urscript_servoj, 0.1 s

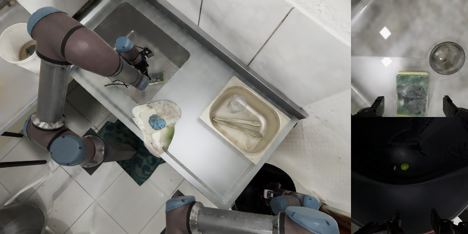R joints 43 -35 107 -145 -88 -138, 438 -549 644, -17 24 -96, -98 -4 17, 49. L joints 98 -41 118 -173 -106 46, 518 420 707, 13 -26 -96, 63 76 -13, 88. Camera 264 -24 1893, 13 12 -98, 66 -75 0
servoj([0.7554, -0.6069, 1.8628, -2.5335, -1.5383, -2.4045]) # right
rq_move(112) # right
servoj([1.7026, -0.7103, 2.0622, -3.0123, -1.8471, 0.8072]) # left
rq_move(0) # left

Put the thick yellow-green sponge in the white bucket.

rq_move(113) # right
servoj([1.6963, -0.6937, 2.0610, -3.0325, -1.8430, 0.8115]) # left
